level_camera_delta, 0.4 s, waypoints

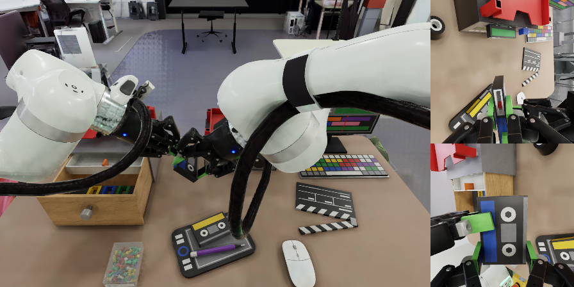R -65 415 430, -70 70 13, 71 71 1, 62. L -86 400 473, 69 70 19, 71 -70 0, 16. Camera 598, 0 62 78, 100 0 0

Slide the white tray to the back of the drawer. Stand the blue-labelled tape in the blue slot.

R508492499500500500517 L499500500500500500484
